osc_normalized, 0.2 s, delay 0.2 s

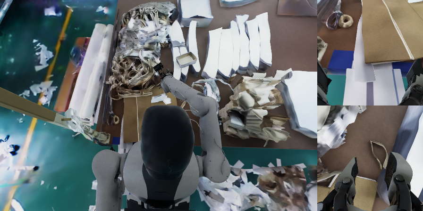R 668 -22 86, 75 10 -66, 42 -83 36, 45. L 99 264 71, 99 0 -17, 0 -100 1, 121. Camera 22 9 1166, 33 2 -94, 3 -100 -1

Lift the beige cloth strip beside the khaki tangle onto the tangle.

[0.053, -0.001, -0.051, 0.000, 0.000, 0.000, 0.27, 0.000, 0.000, 0.000, 0.000, 0.000, 0.000, -1.00]
